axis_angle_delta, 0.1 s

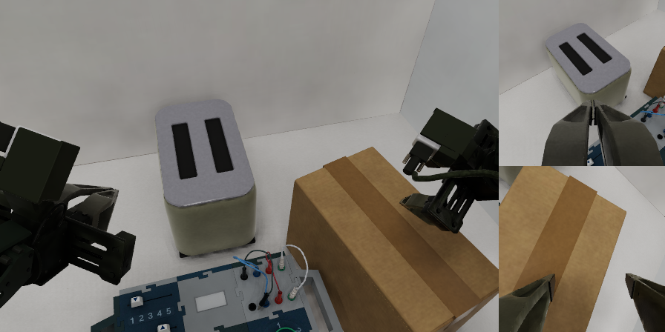R 283 -304 286, 58 9 -81, 57 -75 33, 68. L 287 118 376, 75 -42 -52, -54 -83 -11, 0. Camera -17 25 747, 64 -15 -75, -23 -97 0

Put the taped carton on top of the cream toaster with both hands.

right position: 0.3 -1.3 0.9; rotation: -0.29 0.46 0.84 10.8
left position: 0.3 -4.4 -0.4; rotation: 0.64 0.21 -0.74 8.0
